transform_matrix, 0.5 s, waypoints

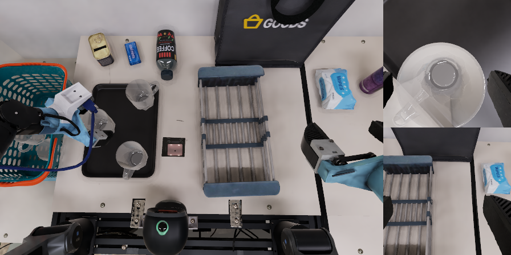R 210 -279 468, 76 2 -65, 4 -100 1, 93. L 297 253 221, 28 -26 -93, -67 -74 1, 93. Camera 108 -28 832, 28 1 -96, 1 -100 -1
right matrix: 0.652 0.036 0.758 0.210 0.029 -0.999 0.023 -0.279 0.758 0.007 -0.652 0.468; gripper: 0.093
left matrix: 0.689 -0.670 0.276 0.297 -0.619 -0.742 -0.257 0.253 0.377 0.006 -0.926 0.221; gripper: 0.093

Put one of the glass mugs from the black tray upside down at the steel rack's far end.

left matrix: 0.684 -0.672 0.283 0.297 -0.622 -0.740 -0.255 0.252 0.380 -0.002 -0.925 0.217; gripper: 0.034
